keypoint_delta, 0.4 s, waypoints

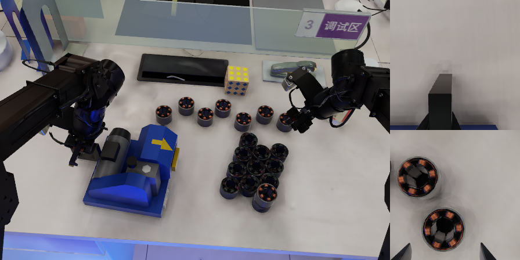R 281 653 510, -29 89 36, 77 -1 64, 55. L -224 654 410, -31 95 5, 16 0 99, 14. Camera 715, 3 82 58, 100 -4 0

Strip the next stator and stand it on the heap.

R499502501490497493493500504 L506503498508503482512503510
